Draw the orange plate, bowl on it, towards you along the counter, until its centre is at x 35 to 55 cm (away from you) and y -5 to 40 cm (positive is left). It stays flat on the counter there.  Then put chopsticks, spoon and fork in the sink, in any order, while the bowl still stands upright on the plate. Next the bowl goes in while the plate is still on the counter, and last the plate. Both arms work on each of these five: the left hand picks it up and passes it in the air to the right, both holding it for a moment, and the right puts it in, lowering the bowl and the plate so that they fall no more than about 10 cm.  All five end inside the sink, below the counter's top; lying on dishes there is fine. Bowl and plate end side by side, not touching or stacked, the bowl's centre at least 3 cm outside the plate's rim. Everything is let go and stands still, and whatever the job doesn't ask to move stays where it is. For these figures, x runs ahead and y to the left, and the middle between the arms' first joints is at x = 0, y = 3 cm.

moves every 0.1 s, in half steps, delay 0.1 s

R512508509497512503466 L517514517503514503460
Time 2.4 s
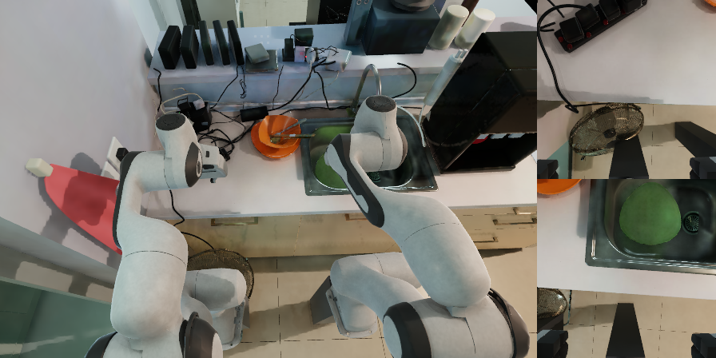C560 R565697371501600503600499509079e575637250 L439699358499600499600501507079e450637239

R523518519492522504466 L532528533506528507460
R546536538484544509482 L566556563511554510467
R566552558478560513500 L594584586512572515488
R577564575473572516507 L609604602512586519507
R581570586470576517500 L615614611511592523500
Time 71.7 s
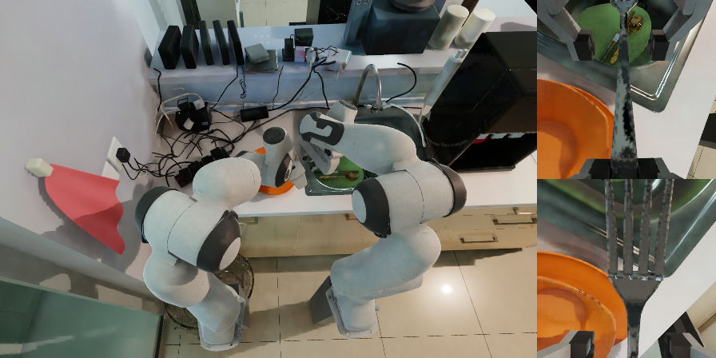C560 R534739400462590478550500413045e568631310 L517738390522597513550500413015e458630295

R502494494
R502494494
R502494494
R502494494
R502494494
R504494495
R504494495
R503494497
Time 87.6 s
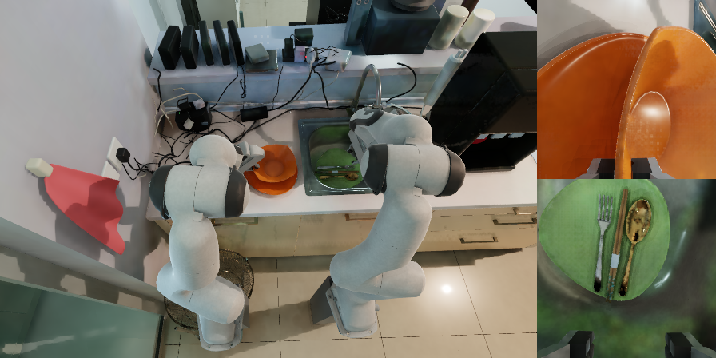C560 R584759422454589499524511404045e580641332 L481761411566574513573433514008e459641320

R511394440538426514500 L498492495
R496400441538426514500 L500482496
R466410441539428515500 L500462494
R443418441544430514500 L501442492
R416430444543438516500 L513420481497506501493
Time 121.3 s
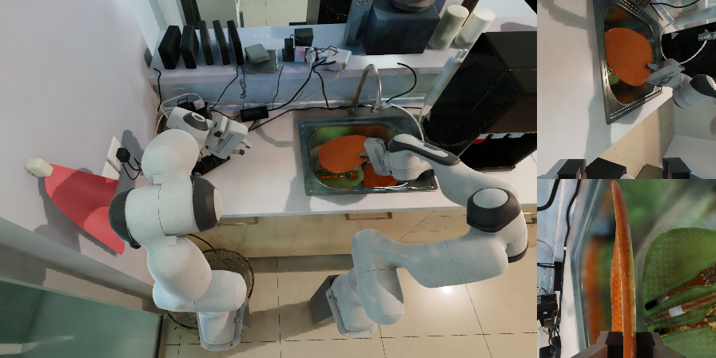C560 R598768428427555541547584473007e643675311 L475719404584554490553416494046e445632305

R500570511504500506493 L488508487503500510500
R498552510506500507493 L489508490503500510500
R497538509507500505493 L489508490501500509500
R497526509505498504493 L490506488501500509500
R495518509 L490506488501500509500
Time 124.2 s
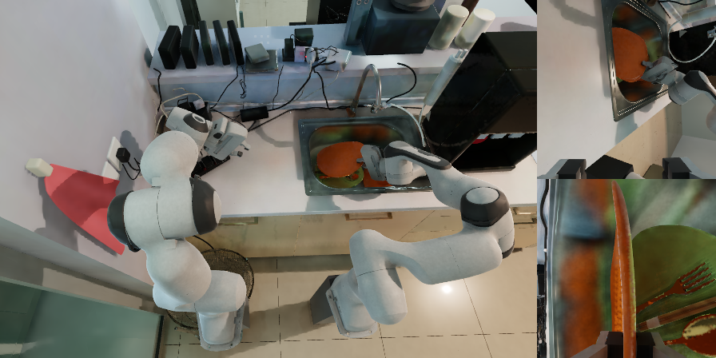C560 R598781430426553542546585473007e645685317 L473720403581557490557418494046e445632304

hold
R500498500500500500540
R500498500500500500540
R501498498500500500540
R501498498500500500526
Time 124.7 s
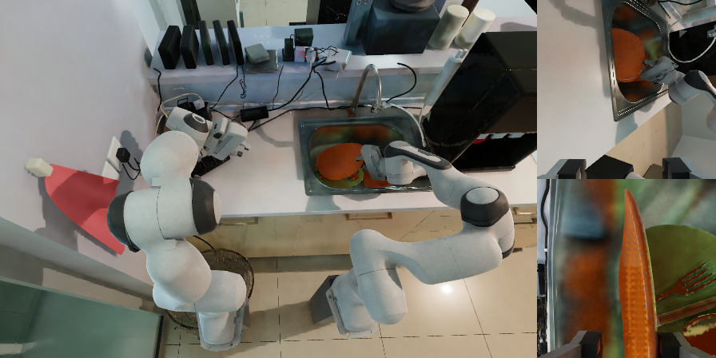C560 R598781430426553541546585473042e645686317 L473720403581558490557418494046e445632304

R501500498500500500509
R501500498500500500506
hold
hold
hold
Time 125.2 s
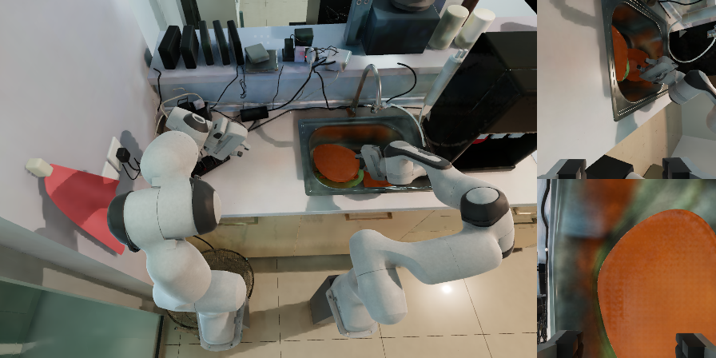C560 R598781430426553541546585474059e645686317 L473720403581558490557418494046e445632304

hold
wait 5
R507494494
R514490490
R528480483
R539468474
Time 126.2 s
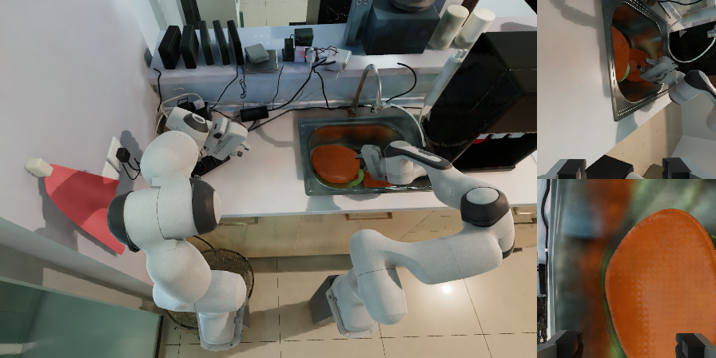C560 R598781430426553541545585473059e645685316 L473720403581558490557418494046e445632304

R545434459
R544404446
R535372434494498493500
R527356422488496487500
R515374425472490477500
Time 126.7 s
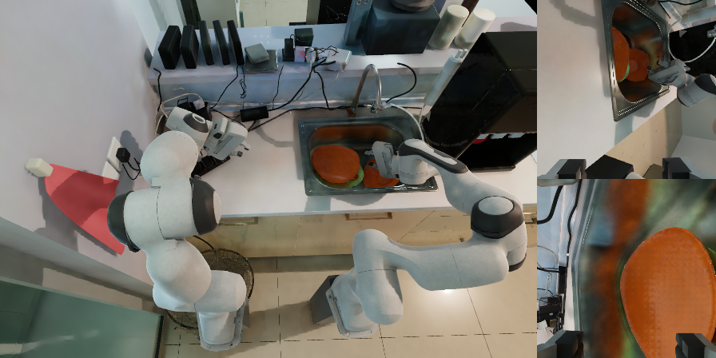C560 R606768427424549544543587477059e645679307 L473720403581558490557418494046e445632304

R506402432459486468500
R501430445449484460500
R501442458446484456500
R504450467450484456500
R509454476455486460500
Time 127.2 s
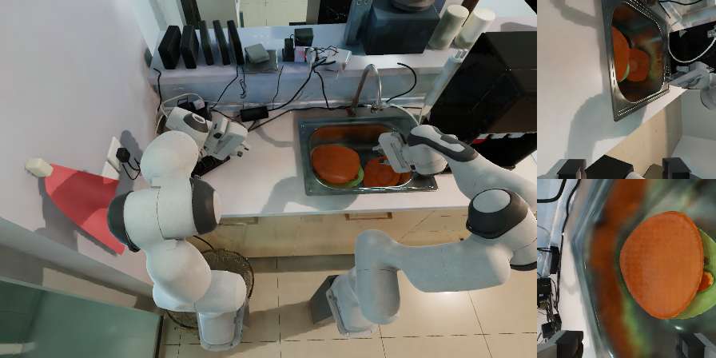C560 R608750418429565526557575468059e633657303 L473720403581558490557418494046e445632304

R513464481464490465500
R516472485470494472500
R515480488478498479500
R512486492482500485500
R507492492487500489500
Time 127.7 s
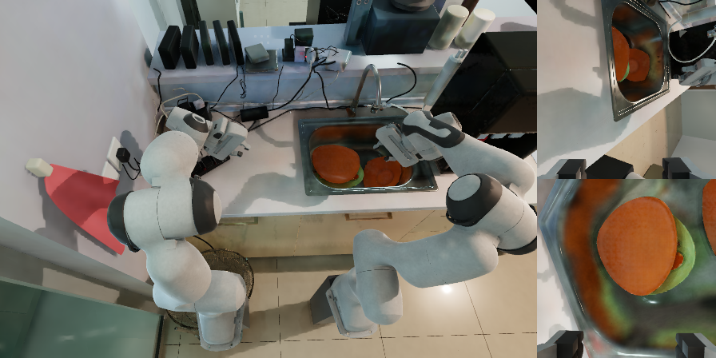C560 R609744416439579508571559461059e621646307 L473720403581558490557418494046e445632304

R505494493488502491500
R504496495490502492500
R503496497492502493500
R501496498492502493500
R501494498492502493500
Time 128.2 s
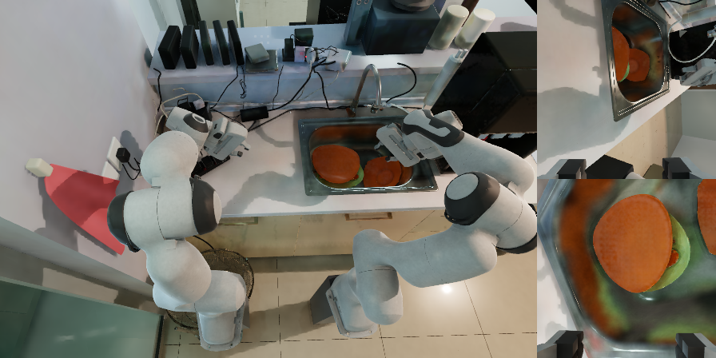C560 R610743415440579506572558461059e620646308 L473720403581558490557418494046e445632304

R501494498492502493500
R501494498492502493500
R501494498493504491500
R501496498493504491500
R501494498495502492500
R501496498494502493500
R503496497496502494500
R503496497496502494500
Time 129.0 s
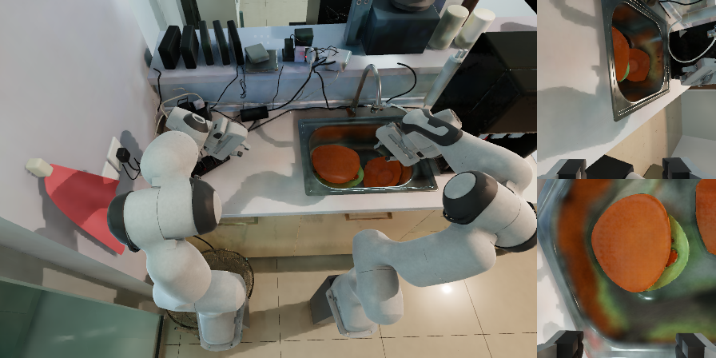C560 R610743415441580506572556460059e619645308 L473720403581558490557418494046e445632304

R503496497496502494500
R501496496496502494500
R501496498496502494500
R501496498496502494500
R501496498496502494500
R501496496496502494500
R501496496496502494500
R501496498496502494500
R501496498
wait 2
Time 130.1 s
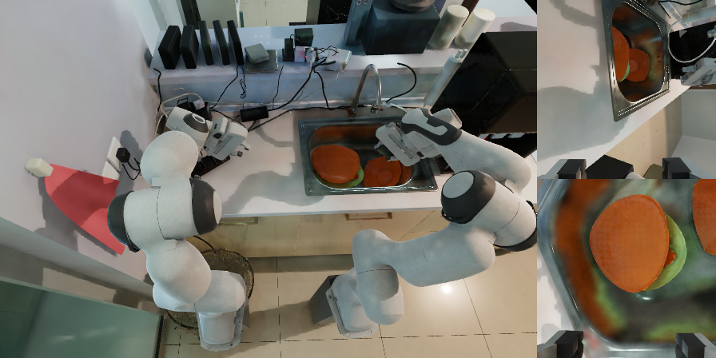C560 R610743415442581505573555459059e618645309 L473720403581558490557418494046e445632304

hold
hold
hold
hold
hold
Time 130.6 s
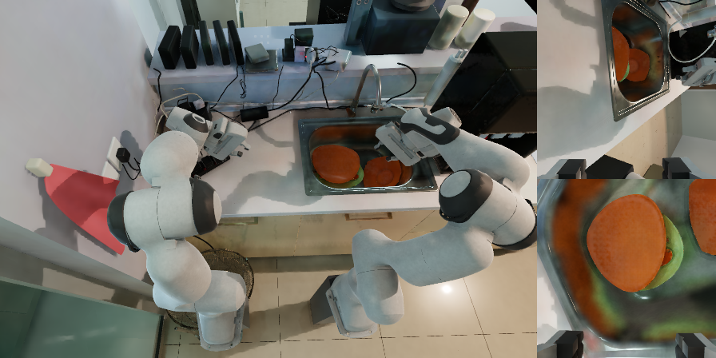C560 R610743415443582504574553458059e617644309 L473720403581558490557418494046e445632304

hold
hold
hold
hold
hold
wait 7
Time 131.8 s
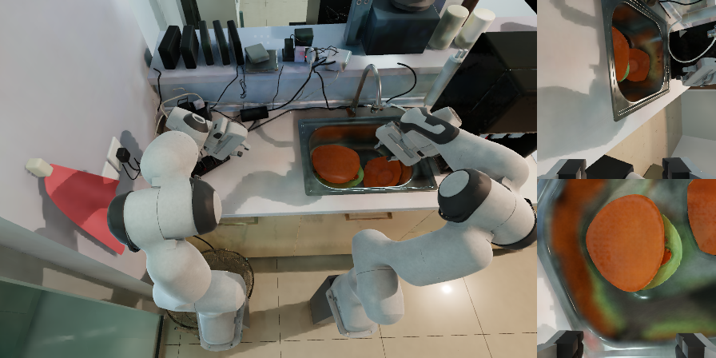C560 R610743415443582504574553458059e616644309 L473720403581558490557418494046e445632304

hold
hold
hold
hold
hold
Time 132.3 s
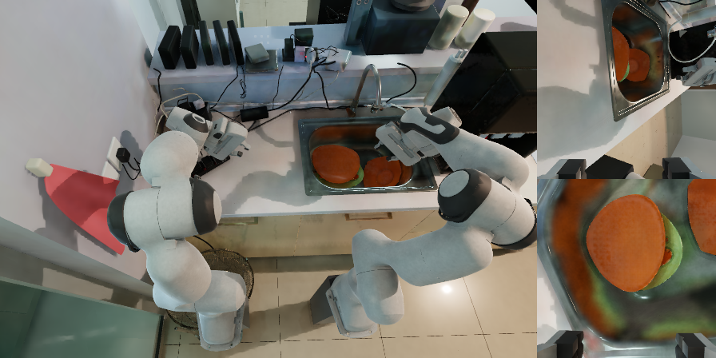C560 R610743415443582504573553458059e616644309 L473720403581558490557418494046e445632304

done
